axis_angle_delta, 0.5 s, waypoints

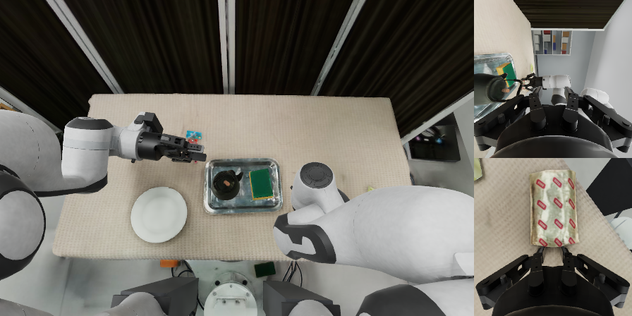R 319 -234 20, -10 -13 -99, -79 61 0, 34. L 435 84 235, -11 -99 0, 0 0 100, 50. Camera 172 -27 876, 37 1 -93, 4 -100 0

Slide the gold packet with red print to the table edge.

right position: -3.1 -4.0 0.6; rotation: 0.33 -0.13 -0.93 3.8; gripper: 3.4
left rotation: -0.84 0.33 0.43 0.1; gripper: 5.0
